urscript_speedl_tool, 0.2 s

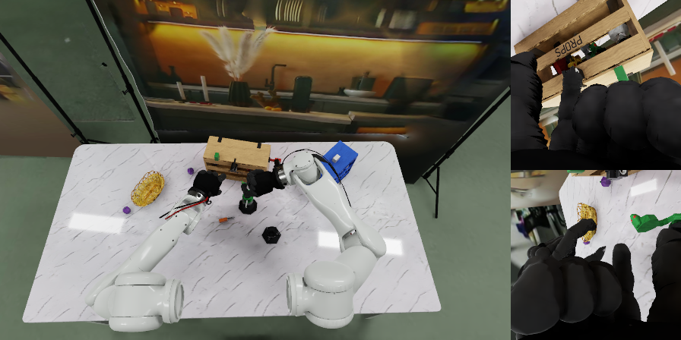R -15 1090 561, -24 92 31, 95 16 28, 33, tips -4 -123 194, 0 -178 195, 10 -130 121, 20 -128 110, 29 -125 98. L -139 1116 568, 27 94 20, 7 -23 97, 33, tips -45 134 183, -41 186 184, -16 137 116, -2 136 108, 9 134 100. Camera 1298, 0 87 50, 100 0 0

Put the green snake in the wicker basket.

speedl(in_tool([-0.015, 0.069, -0.026, 0.12, 0.01, 0.97]), a=5) # right
rq_move(154) # right
set_thumb([0.000, 0.000, 0.000]) # right
set_index([0.000, 0.000, 0.000]) # right
set_middle([0.000, 0.000, 0.000]) # right
set_ring([0.000, 0.000, 0.000]) # right
set_little([0.000, 0.000, 0.000]) # right
speedl(in_tool([-0.064, 0.012, -0.002, 0.31, 0.07, 0.96]), a=5) # left
rq_move(164) # left
set_thumb([0.000, 0.000, 0.000]) # left
set_index([0.000, 0.000, 0.000]) # left
set_middle([0.000, 0.000, 0.000]) # left
set_ring([0.000, 0.000, 0.000]) # left
set_little([0.000, 0.000, 0.000]) # left
